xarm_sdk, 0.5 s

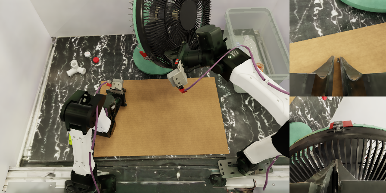R 360 -46 302, 36 82 -45, 24 38 89, 0. L 414 147 20, 92 -36 -16, -37 -93 -1, 8. Camera -171 63 942, 50 -1 -86, -11 -99 -5
right.set_servo_cartesian([359.6, -46.0, 301.9, 116.6, -3.3, 154.3])
right.set_gripper_position(0)
left.set_servo_cartesian([414.5, 147.2, 20.4, -177.7, -80.9, -23.7])
left.set_gripper_position(79)

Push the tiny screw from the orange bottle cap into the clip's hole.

right.set_servo_cartesian([359.7, -46.0, 301.8, 116.7, -3.3, 154.3])
left.set_servo_cartesian([414.2, 145.7, 20.4, -180.3, -80.7, -21.2])
left.set_gripper_position(0)
